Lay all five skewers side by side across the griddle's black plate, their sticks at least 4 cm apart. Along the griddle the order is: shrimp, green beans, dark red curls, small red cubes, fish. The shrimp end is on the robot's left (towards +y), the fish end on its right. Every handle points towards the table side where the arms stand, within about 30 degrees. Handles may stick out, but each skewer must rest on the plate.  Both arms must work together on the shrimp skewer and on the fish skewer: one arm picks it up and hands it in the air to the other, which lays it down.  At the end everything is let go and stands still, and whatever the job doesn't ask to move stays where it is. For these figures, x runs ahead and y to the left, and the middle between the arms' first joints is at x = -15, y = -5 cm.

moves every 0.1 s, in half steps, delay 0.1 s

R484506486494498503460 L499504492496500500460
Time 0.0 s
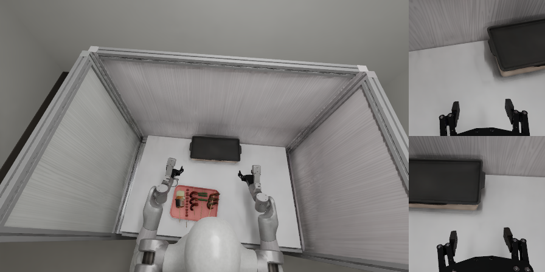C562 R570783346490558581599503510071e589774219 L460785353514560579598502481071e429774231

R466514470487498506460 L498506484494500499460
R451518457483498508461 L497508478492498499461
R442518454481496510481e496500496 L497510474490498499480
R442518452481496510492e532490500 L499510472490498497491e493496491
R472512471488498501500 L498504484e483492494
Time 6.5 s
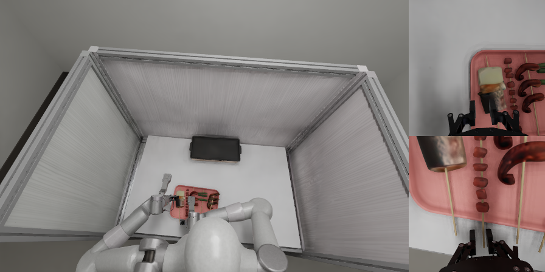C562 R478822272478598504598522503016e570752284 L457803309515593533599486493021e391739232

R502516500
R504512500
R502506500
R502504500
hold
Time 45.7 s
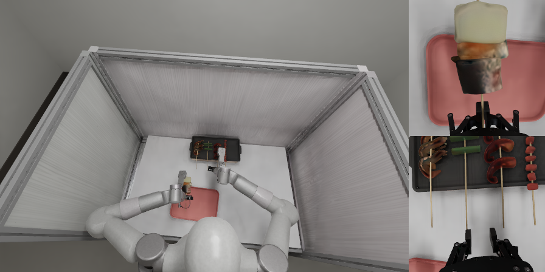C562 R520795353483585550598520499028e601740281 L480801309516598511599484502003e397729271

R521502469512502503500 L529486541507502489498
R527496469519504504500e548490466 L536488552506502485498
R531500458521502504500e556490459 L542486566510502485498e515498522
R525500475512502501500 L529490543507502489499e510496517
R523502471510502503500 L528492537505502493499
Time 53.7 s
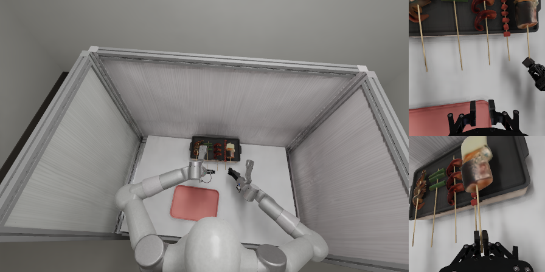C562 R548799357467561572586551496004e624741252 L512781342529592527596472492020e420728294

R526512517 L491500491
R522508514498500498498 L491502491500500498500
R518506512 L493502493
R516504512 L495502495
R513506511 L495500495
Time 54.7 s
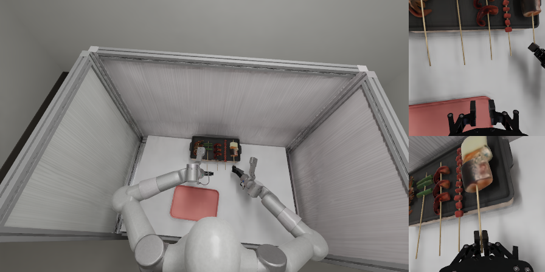C562 R555803361468562571586551495004e624741253 L510780339530591527595471492020e417728293

R502498502
hold
R502508502
R502518502
R502524500
R500516498
R500512498
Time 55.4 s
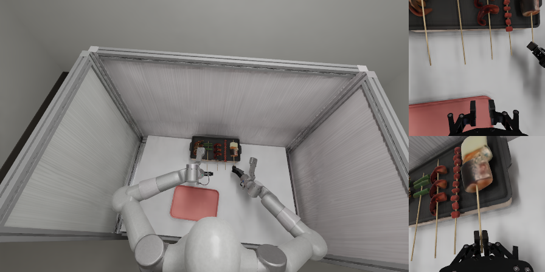C562 R555806362468562572586550495004e624742253 L510781339530591527595471492020e417728292

R500514498
R500520498
R500520498
R500516498
R500510498
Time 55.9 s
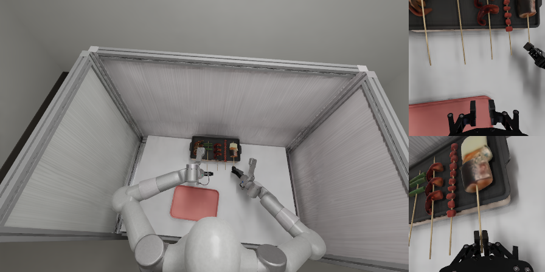C562 R555809362468562572586550495004e623743253 L510781339530591527595471492020e417728292

R502504500
hold
hold
R500502500498500498518
R500502500498500498518
R500500500500500500514
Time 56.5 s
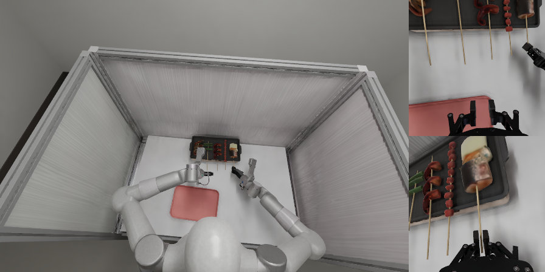C562 R555809362468562571586550495017e623743253 L510781339530591527595471492020e417728292

hold
hold
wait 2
R506486485
R509470471
R520448449
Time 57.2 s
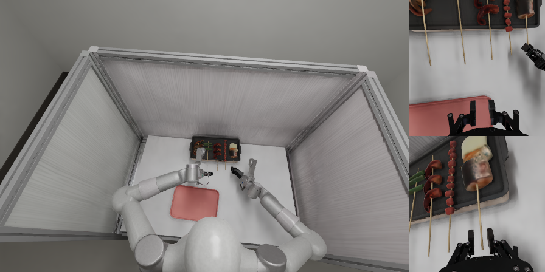C562 R556807359468563571586550495020e625740250 L510781339530591527595471492020e417728292

R529434434500500502500
R544436430500500504500
R551442434501500506500
R536468462
R514490486
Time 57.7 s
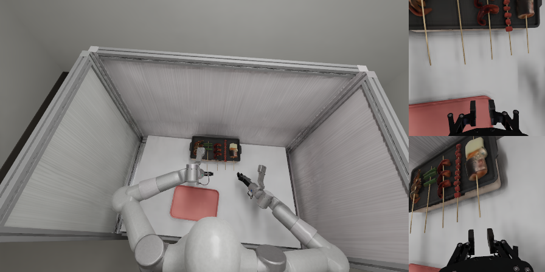C562 R565794344466562571585553495020e634728239 L510781339530591527595471492020e417728292

R496496498
R496496500
R498496500
R498496500
R498496502
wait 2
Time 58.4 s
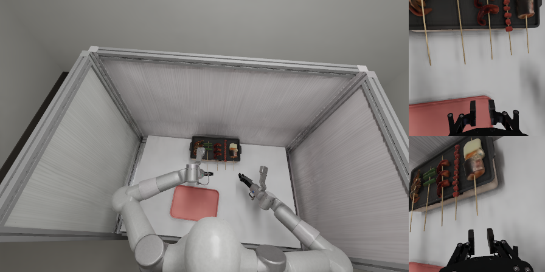C562 R564793344466561571585553495020e635726237 L510781339530591527595471492020e417728292

hold
hold
hold
hold
hold
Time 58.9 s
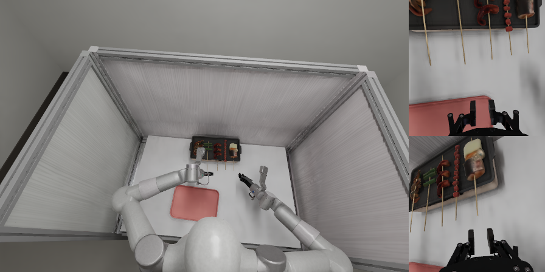C562 R564793344466561571585553495020e635726237 L510781339530591527595471492020e417728292

hold
hold
hold
hold
hold
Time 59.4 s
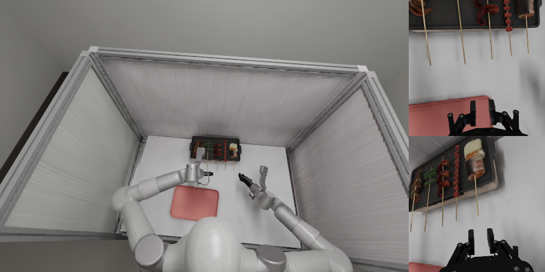C562 R564793344466561571585553495020e635726237 L510781339530591527595471492020e417728292

done
